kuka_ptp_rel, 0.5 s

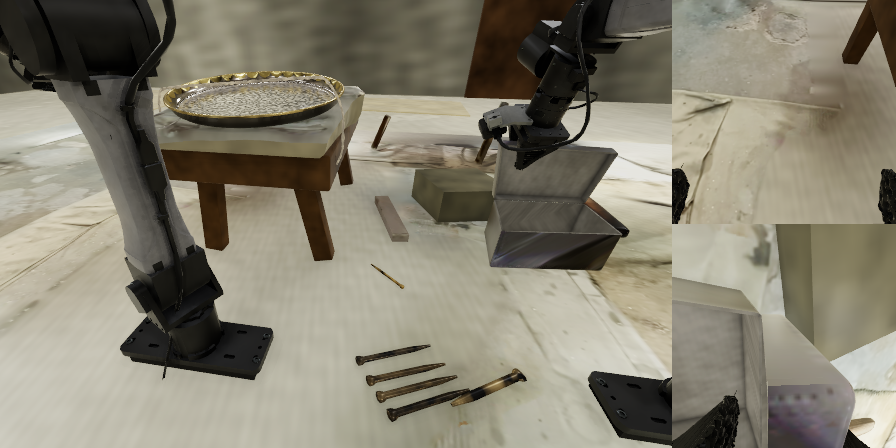R joints 18 101 94 -63 6 -78, 390 -199 194, 37 1 -93, 93 8 37, 37. L joints 63 91 94 -59 48 48, 274 585 313, 83 1 -56, 0 -100 -1, 94. Camera -254 80 385, 85 12 -51, 15 -99 1

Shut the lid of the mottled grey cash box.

R: PTP_REL {A1 4.20, A2 -17.16, A3 -25.71, A4 17.47, A5 4.19, A6 2.12}
R: GRIP(40.5)
